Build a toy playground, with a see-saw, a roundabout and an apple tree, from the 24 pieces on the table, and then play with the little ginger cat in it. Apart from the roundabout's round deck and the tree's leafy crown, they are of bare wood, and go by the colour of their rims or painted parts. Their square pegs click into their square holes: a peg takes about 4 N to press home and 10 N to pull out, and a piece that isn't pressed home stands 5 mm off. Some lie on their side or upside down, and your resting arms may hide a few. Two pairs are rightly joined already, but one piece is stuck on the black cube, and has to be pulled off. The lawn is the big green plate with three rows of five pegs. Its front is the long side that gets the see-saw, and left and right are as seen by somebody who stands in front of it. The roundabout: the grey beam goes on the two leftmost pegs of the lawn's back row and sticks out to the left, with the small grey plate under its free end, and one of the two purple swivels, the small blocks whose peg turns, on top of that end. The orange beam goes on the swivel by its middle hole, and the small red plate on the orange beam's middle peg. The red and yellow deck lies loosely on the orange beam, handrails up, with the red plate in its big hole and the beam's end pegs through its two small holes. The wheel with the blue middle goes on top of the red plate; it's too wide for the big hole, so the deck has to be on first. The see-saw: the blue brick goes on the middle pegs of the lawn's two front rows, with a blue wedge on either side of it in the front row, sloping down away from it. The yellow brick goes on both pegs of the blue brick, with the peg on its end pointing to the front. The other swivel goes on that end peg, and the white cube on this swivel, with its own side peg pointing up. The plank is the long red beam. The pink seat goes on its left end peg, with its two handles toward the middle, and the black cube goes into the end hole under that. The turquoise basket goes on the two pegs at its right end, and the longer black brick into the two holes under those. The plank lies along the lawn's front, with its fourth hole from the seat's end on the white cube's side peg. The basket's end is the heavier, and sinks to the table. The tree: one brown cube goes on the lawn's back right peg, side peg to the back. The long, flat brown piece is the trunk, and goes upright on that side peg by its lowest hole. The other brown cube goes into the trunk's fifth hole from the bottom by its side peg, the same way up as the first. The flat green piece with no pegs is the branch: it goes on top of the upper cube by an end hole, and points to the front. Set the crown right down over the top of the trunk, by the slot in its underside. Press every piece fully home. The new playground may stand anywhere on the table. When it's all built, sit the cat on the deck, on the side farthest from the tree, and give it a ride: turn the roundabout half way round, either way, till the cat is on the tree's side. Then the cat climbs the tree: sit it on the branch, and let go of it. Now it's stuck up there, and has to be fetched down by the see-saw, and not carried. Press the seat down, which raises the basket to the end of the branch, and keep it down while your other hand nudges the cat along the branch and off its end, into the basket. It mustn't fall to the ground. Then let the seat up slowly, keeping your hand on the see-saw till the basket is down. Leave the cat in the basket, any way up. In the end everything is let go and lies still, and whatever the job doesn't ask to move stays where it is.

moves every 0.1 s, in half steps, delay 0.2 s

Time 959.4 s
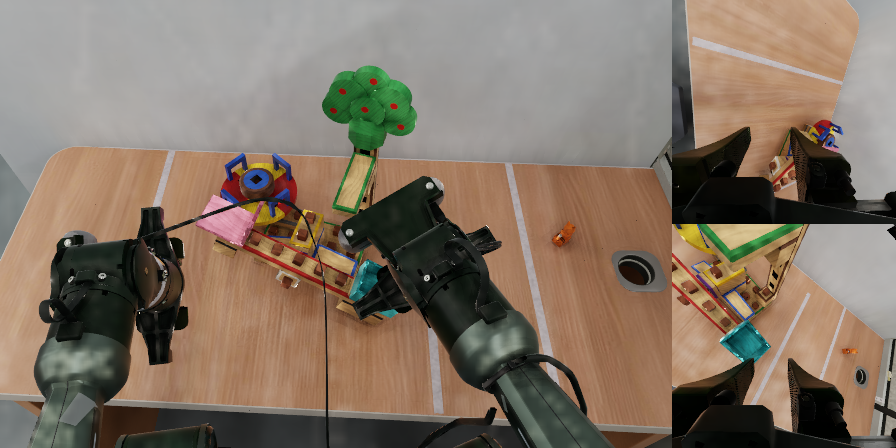C555 R531640335508588547589473536039 L454643331493588546490453588050

R546490542507548514500 L502498504
R548490544507548512500 L502498502
R550490543507546512500
R554492545507546510500
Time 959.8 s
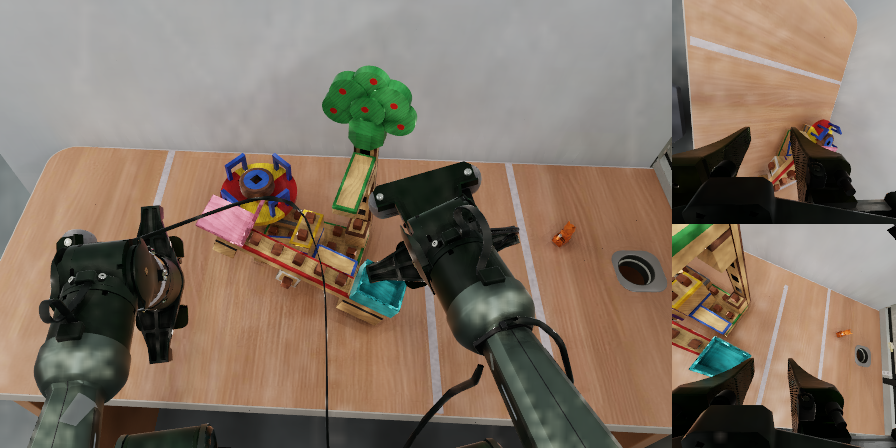C555 R538640340514588545597479510039 L454642331493588547490453587050

R558494545509546510500
R562496545509548510500
R564498545508548508500
R568502544508546508500
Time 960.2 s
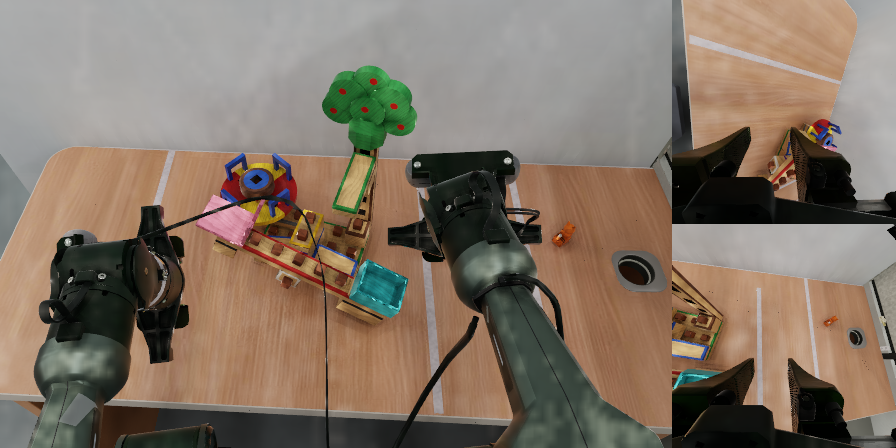C555 R547641346521588542597484484039 L455642331494588547489453587050

R573504546510546507500
R577506546510546507500
R579508548510548505500
R581514546510546505500
